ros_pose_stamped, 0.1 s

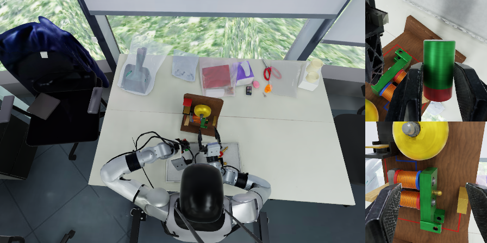R 310 -36 195, 97 17 17, 17 -98 0, 60. L 250 58 172, 40 -43 -81, -18 83 -53, 26. Camera -33 51 1038, 41 2 -91, 4 -100 -1
right_pose: {position: {x: 0.3101, y: -0.0358, z: 0.1952}, orientation: {x: -0.641, y: -0.056, z: -0.762, w: 0.067}}
right_gripper: {position: 0.0596}
left_pose: {position: {x: 0.2500, y: 0.0582, z: 0.1719}, orientation: {x: -0.142, y: 0.941, z: -0.253, w: 0.175}}
left_gripper: {position: 0.0257}

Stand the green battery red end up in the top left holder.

right_pose: {position: {x: 0.3076, y: -0.0368, z: 0.1909}, orientation: {x: -0.724, y: 0.052, z: -0.682, w: 0.090}}
right_gripper: {position: 0.0602}
left_pose: {position: {x: 0.2824, y: 0.0609, z: 0.2107}, orientation: {x: -0.049, y: 0.925, z: -0.218, w: 0.306}}
left_gripper: {position: 0.0121}
